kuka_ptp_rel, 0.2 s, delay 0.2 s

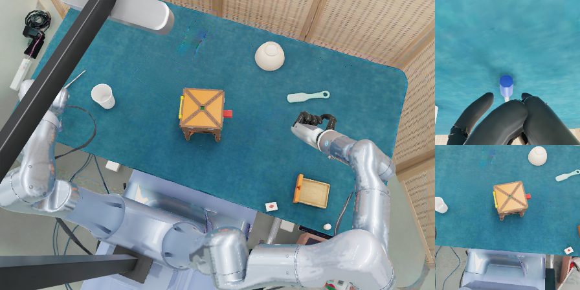R joints 34 -26 43 -88 -17 -47 -187, 447 -347 350, 82 -42 -38, -16 48 -86, 0, tips -15 94 102, -39 100 139, -39 76 93, -50 75 74, -64 75 60. L joints -59 -95 54 -70 -29 46 -37, 335 585 28, 57 -22 -80, 36 93 0, 31, tips 11 94 122, 34 116 149, 30 72 85, 43 78 70, 57 75 56. Camera 7 -193 1224, 28 10 -95, 34 -94 0

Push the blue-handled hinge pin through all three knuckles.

R: SET_thumb({thumb_x 0.4, thumb_y 0.0, thumb_z -0.9})
L: PTP_REL {A1 0.48, A2 -0.98, A3 -0.17, A4 2.02, A5 -1.42, A6 -0.91, A7 1.10}
L: GRIP(36.5)
